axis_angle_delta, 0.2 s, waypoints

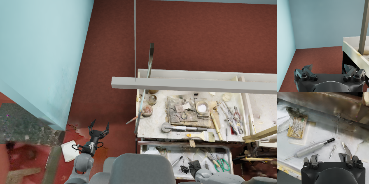R 200 -375 -131, 31 13 -94, 37 -93 -1, 59. L 417 210 142, 95 -16 -28, -17 -98 -1, 89. Camera 41 -25 1294, 46 0 -89, 3 -100 1

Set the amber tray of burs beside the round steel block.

right position: 2.4 7.0 0.4; rotation: 0.02 0.25 -0.97 6.2; gripper: 6.0
